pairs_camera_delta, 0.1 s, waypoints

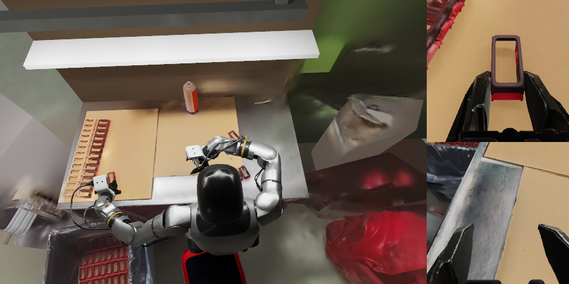R -94 98 1022, -67 54 51, -33 -83 45, 59. L -446 176 1089, -18 -42 89, 97 -24 9, 27. Camera 1068, -1 -46 -89

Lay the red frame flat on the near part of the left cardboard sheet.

R: position x=+0 y=+0 z=+0 rotation rx=-0.2 ry=-0.4 rz=+0.1 grip=+1 | L: position x=+0 y=+0 z=+0 rotation rx=+0.0 ry=+0.2 rz=+0.5 grip=+19
